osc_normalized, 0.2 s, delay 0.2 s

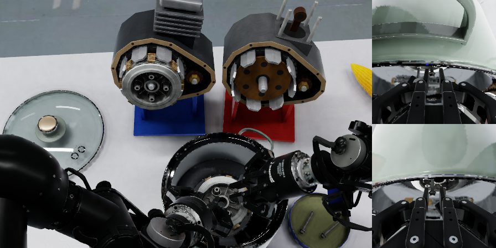R 370 -24 98, 3 61 -79, -100 6 1, 20. L 353 28 99, 53 -31 -79, 52 85 1, 20. Camera 96 67 902, 46 1 -89, 3 -100 0

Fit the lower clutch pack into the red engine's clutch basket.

[-0.002, 0.003, 0.000, 0.001, 0.001, 0.042, 0.66, 0.002, 0.005, -0.002, 0.001, -0.005, 0.000, 0.65]
